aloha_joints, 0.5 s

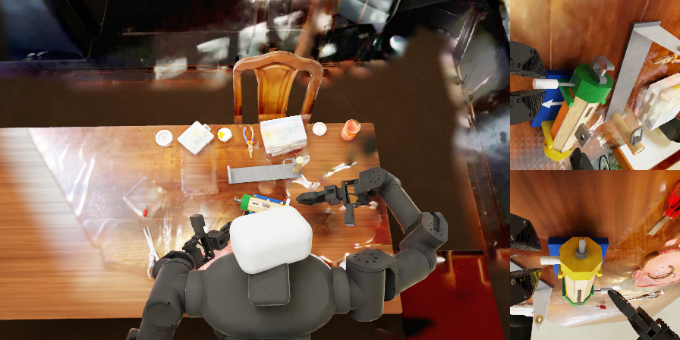R joints -33 -56 52 -75 70 -67 -18, 329 -162 79, -1 88 -48, 14 48 87, 21. L joints 44 22 2 -132 50 40 -8, 247 86 61, 56 -63 -54, -21 -74 64, 13. Camera 28 25 1325, 33 0 -94, -2 -100 0
[0.775, 0.376, 0.027, -2.309, 0.868, 0.699, -0.143, 0.14, -0.580, -0.974, 0.911, -1.313, 1.214, -1.169, -0.316, 0.23]

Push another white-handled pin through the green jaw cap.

[0.702, 0.363, 0.016, -2.288, 0.890, 0.741, -0.113, 0.00, -0.580, -0.974, 0.911, -1.313, 1.214, -1.169, -0.316, 0.23]
